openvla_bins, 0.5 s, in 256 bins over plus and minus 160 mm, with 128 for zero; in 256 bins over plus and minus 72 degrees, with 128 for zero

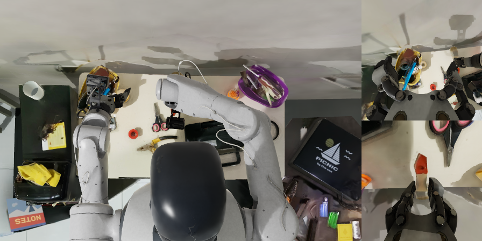R -25 -84 1730, 2 7 100, -100 -7 2, 32. L -242 -118 1552, 12 -71 70, 99 12 -5, 121. Camera 1758, 0 -17 -99

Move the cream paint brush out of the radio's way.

134 134 127 128 137 182 0 128 128 128 128 128 128 255
